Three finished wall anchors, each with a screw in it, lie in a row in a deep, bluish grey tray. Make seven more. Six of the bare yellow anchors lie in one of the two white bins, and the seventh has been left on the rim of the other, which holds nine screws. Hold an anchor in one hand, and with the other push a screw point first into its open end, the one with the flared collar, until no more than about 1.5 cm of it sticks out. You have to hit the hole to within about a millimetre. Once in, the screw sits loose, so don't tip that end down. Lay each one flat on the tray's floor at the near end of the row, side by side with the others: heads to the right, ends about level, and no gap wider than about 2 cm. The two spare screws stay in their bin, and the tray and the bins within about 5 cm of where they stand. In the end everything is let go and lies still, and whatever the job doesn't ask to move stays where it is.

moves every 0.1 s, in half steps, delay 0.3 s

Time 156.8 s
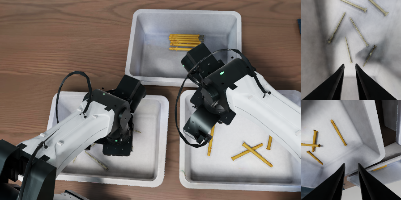C568 R525694317501599517416492553029 L464705301492600499504502600025

R498526471499490503500
R499524473497492504500
R498520474497492504500
R498518474497492504500
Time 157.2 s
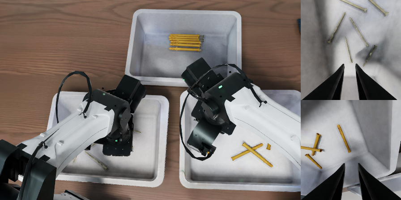C568 R525699315501599517413493548029 L464705301492600499504502600025

R498516474496492502500
R498516474496494502500
R497518477496496502500
R497520477496496502500
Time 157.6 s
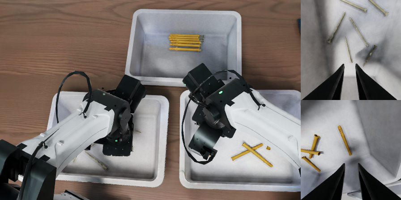C568 R526702314501598517412492546029 L464705301492600499504502600025

R498516479496496502500
R499514478494496501500
R499512478494496501500
R499512478494496501500
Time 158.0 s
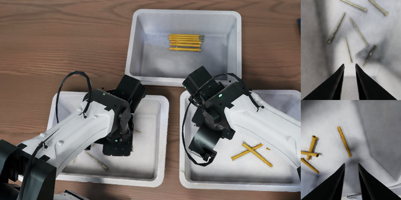C568 R525704314500598519411491546029 L464705301492600499504502600025

R499510478494496501500
R499510478494496501500
R499506480
R498502488
R497498495
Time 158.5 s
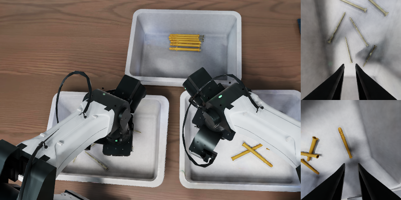C568 R526705312500599517411492545029 L464705301492600499504502600025

R497496499
R500496500
R500496500
R500496500
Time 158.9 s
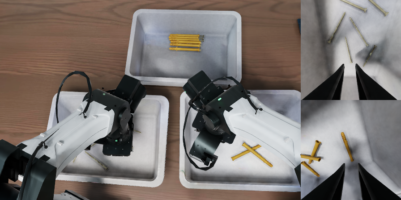C568 R525706311499599515411493544029 L464705301492600499504502600025

R499496503
R499496503
R499496503
R499496503
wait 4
R500506500 L502508499
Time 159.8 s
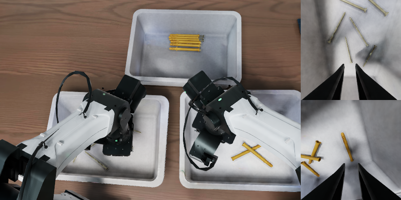C568 R525705311499599515411492544029 L464705301492600499504502600025

R502514499 L502516499
R504528498 L503528496
R506538494 L501534497
R508534494 L501526497
R510538493495502496500 L501522497
R508540494495502496500 L501518502
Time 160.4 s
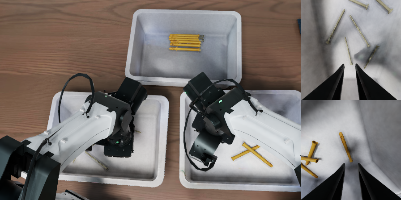C568 R525707312497598518411489544029 L464709301492600499505501600025

R509542491493502495500 L500520500
R509540491493502495500 L500518500
R508534494493502495500 L500512500
R510534493494502494500 L500512500
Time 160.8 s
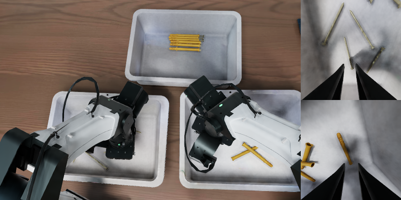C568 R525710311497598519411489544029 L464712301492600499505502600025

R510534493494502494500 L501514502
R509536491494502494500 L501516502
R509530491493502495500 L500510500
R509526491493502495500 L500504500
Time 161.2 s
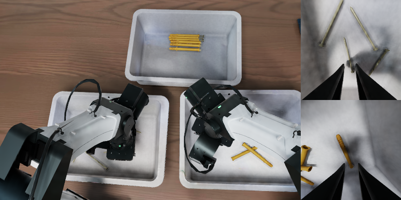C568 R525713312497598519411489544029 L464715300492600499505502600025

R508522494495502496500
R508522494495502496500
R510520493494502494500
R510520493493502495500
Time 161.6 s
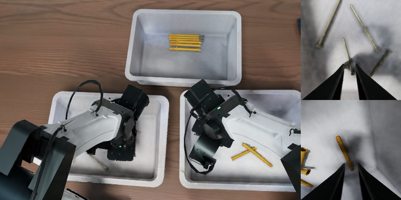C568 R525714311497598518411489544029 L464716300492600499505502600025

R508516494495502496500
R505508497
R504504498
R504504498
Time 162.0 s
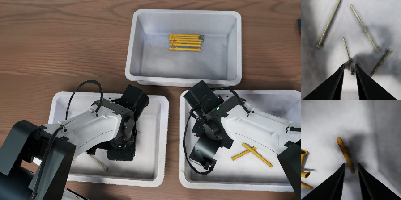C568 R525716311498599517411491544029 L464716300492600499505502600025

R504506498499502498471 L500502500500500500475
R504506498499502498471 L500502500500500500475
R502504499498500501491 L498502496497500499493
R501504497498500501494 L498502496
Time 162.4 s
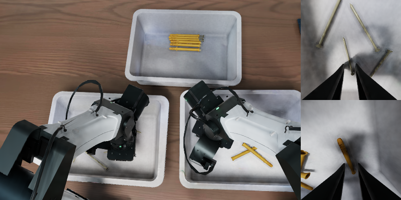C568 R526716311499599517411492545009 L464716301492600500504501600008

R501504497500500500494 L500494500502500499500
R501504497500498500494 L501484506505500497500
R498490501502500504494 L504472512511500494499
R496476505506500506494 L509460518516502492499
